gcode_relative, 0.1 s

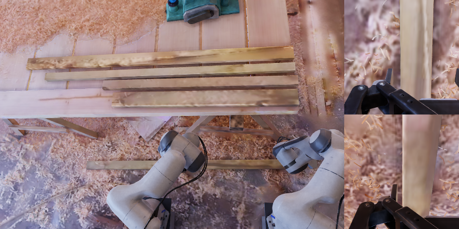R 342 -448 85, -1 9 -100, -100 -4 0, 85. L 330 222 86, 0 20 -98, 100 2 1, 86. Camera -5 -9 1986, 33 16 -93, 5 -99 -15

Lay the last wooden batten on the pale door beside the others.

T1 G91 G1 X0.0 Y0.0 Z0.0 A0.0 B0.0 C0.0 S84.9
T2 G91 G1 X0.0 Y-0.4 Z0.5 A0.0 B0.0 C0.0 S85.5
